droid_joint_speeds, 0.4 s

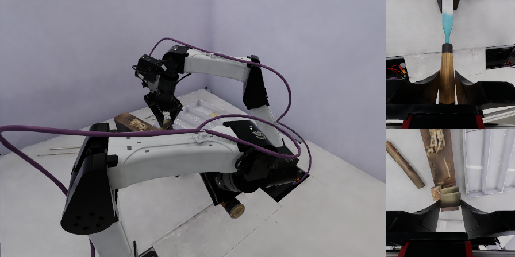R joints 43 118 123 -77 14 35, 331 -23 189, 39 4 -92, 9 -100 -1, 49. L joints -111 91 84 -87 -41 -107, -10 21 181, 65 -17 -74, -12 -98 12, 33. Camera -251 274 633, 65 -47 -60, -59 -81 0

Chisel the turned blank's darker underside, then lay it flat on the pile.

[-0.01, -0.07, -0.24, 0.18, -0.01, -0.02, 0.57, 0.00, 0.00, 0.00, 0.00, 0.00, 0.00, 0.77]
